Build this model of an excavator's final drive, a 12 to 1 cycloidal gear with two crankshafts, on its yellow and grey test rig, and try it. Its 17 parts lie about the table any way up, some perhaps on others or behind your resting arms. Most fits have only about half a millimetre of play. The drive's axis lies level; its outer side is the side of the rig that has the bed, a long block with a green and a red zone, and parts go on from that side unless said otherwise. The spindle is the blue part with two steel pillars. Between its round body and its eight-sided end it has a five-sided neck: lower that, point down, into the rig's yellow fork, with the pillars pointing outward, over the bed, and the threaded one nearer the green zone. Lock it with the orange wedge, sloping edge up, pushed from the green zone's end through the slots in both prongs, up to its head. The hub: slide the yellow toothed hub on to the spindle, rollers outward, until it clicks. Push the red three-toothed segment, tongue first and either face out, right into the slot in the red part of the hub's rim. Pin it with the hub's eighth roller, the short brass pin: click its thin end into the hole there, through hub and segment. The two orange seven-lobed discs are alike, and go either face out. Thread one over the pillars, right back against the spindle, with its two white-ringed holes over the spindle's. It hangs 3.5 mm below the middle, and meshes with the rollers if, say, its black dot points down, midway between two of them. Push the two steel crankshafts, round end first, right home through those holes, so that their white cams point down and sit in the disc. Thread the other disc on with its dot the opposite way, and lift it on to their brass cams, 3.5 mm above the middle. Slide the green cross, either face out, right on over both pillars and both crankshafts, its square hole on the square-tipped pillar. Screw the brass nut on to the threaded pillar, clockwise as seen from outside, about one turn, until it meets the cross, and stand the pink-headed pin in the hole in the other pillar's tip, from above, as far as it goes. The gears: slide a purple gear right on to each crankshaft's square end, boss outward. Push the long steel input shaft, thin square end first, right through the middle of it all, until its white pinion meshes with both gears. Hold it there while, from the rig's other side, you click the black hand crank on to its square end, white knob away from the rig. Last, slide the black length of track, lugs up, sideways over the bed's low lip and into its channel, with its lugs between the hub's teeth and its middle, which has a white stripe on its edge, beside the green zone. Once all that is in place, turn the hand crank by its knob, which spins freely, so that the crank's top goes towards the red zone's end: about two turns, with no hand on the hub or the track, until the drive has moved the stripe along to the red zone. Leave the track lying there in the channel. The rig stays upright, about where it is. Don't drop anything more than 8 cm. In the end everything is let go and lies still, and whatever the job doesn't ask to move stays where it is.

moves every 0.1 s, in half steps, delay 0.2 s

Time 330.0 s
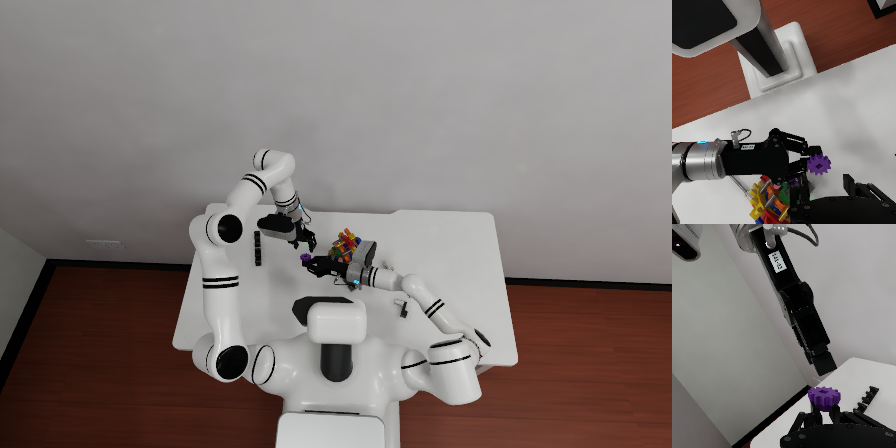C560 R468775373407519531537548580015e579761306 L469766381517598488407520532046e433675345

L496550549524492490500
L491546545521490492500
L491546543521490492500
L493550548524492490500
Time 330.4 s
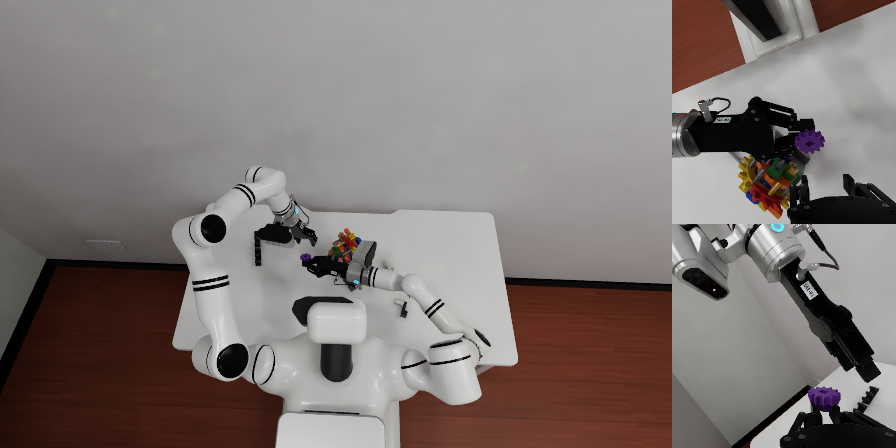C560 R468775373407519531537548580015e579761306 L470775390523597505407521530046e426675344

L490546541521492492500
L492546542521492492500
L493550548524492490500e471534508
L493550539520492490500e475536508
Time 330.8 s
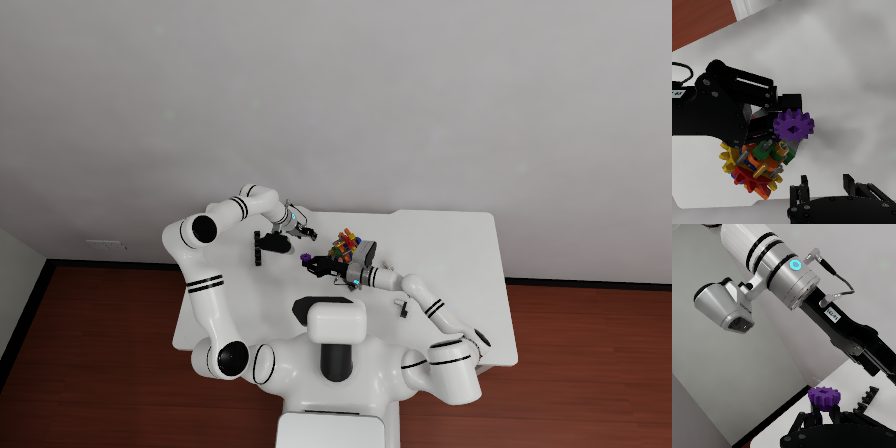C560 R468775373407519531537548580015e579761306 L470784400530593522407523529046e421678344

L497550538520494490500
L497550542521492492500
L495550534519494493500
L497530517511496495500
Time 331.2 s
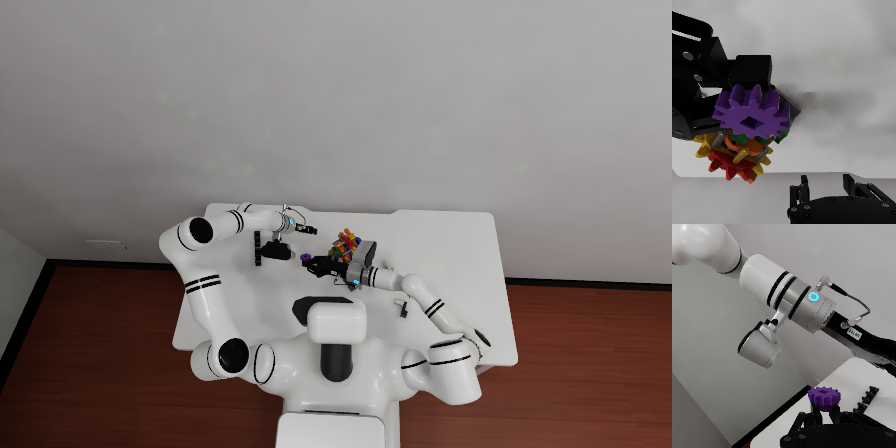C560 R468775373407519531537548580015e579761306 L469793410535585539407525528046e418684346

L495528512507496496500
L497526517509496495500
L495528516507498496500
L496524513508498498500
